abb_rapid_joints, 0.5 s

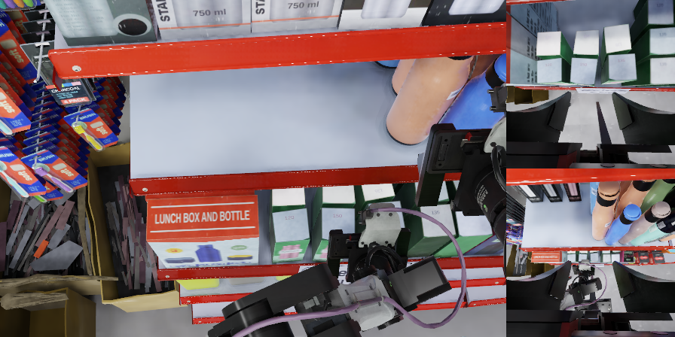R joints 0 48 71 -53 3 2, 240 -238 306, 86 -5 -51, -7 -100 -1, 87. L joints -73 140 82 -9 -49 -58, 237 -185 -95, 80 -3 -60, -6 -100 -4, 86. Camera 18 32 884, 38 -4 -93, -11 -99 0
T_ROB_R: MoveAbsJ [0.2,48.2,70.7,-53.0,2.9,2.1], vmax, fine, tool0;
T_ROB_R: g_MoveTo 86.7;
T_ROB_L: MoveAbsJ [-73.3,140.3,81.7,-8.6,-49.3,-58.2], vmax, fine, tool0;
T_ROB_L: g_MoveTo 85.7;

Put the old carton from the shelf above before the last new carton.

T_ROB_R: g_MoveTo 87.0;
T_ROB_L: MoveAbsJ [-73.1,138.0,80.0,-6.5,-50.0,-56.9], vmax, fine, tool0;
T_ROB_L: g_MoveTo 86.7;
